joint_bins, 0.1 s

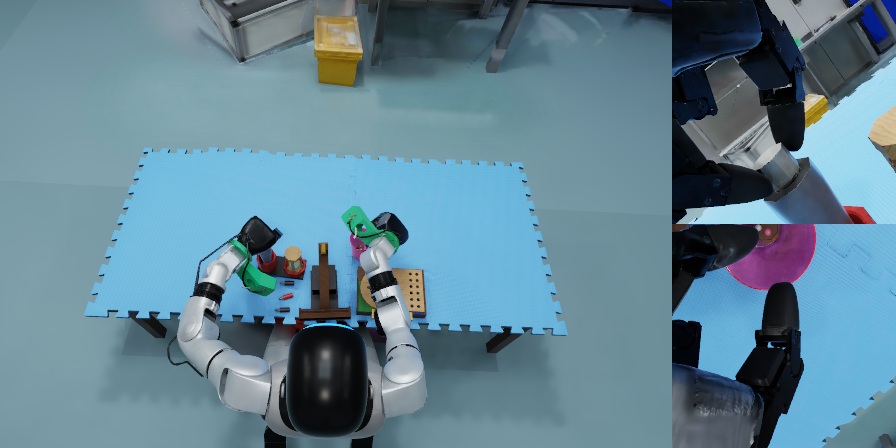R joints -49 -8 15 38 -31 57 -4, 441 -101 128, 22 45 -86, 91 -41 2, 25, tips 6 70 125, 3 104 119, -42 46 51. L joints -39 49 -35 28 57 -24 12, 398 179 132, 39 12 -91, -54 83 -13, 22, tips -5 -75 127, -6 -103 123, -46 -48 60. Camera -132 -2 1105, 52 -1 -85, 1 -100 2

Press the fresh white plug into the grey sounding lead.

128 128 128 128 128 128 128 85 128 128 128 128 128 128 128 128 128 128 128 128 129 128 128 128 0 128 128 128 128 128 128 128 128 128
